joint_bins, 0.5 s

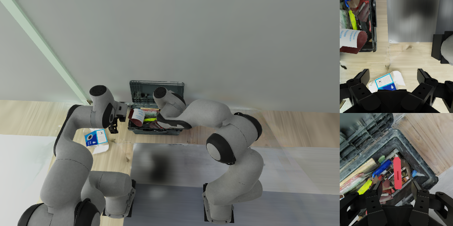R joints 12 16 26 -122 -27 136 49, 484 21 255, 17 -12 -98, -62 -79 0, 52. L joints 0 -41 1 -155 0 112 45, 320 303 396, -3 0 -100, -100 0 3, 85. Camera -99 -18 1357, 47 3 -88, 5 -100 -1

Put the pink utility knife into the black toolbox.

128 128 128 128 127 128 130 155 128 128 128 128 128 128 128 255
